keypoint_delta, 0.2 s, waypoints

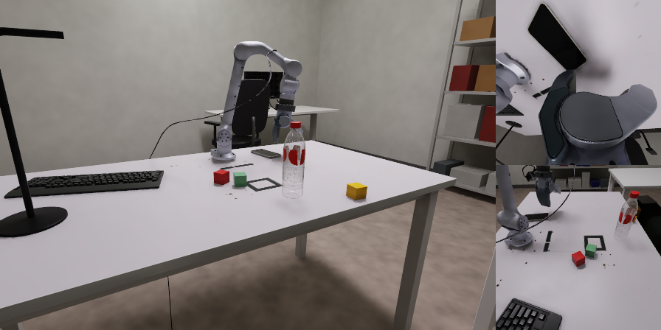R 148 248 1241, -16 99 -4, 99 16 -5, 101. Camera 334, 0 28 96, 100 0 0

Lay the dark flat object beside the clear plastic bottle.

R466514537480476441472510522
